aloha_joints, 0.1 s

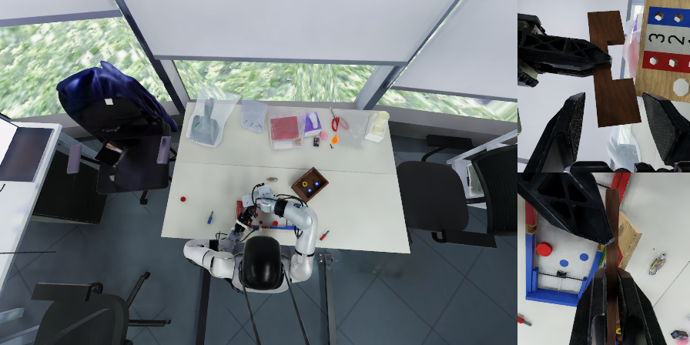R joints -132 -29 103 5 58 50 59, 274 5 149, 6 1 -100, 95 31 6, 8. L joints -26 57 -78 -43 45 54 31, 254 41 129, 86 -50 12, 8 -12 -99, 50. Camera 70 26 1122, 32 0 -95, 5 -100 1
[-0.452, 1.000, -1.361, -0.746, 0.782, 0.934, 0.535, 0.60, -2.306, -0.499, 1.797, 0.087, 1.009, 0.868, 1.030, 0.09]

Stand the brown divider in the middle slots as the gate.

[-0.450, 1.003, -1.366, -0.751, 0.788, 0.942, 0.532, 0.61, -2.306, -0.499, 1.797, 0.087, 1.009, 0.868, 1.030, 0.00]
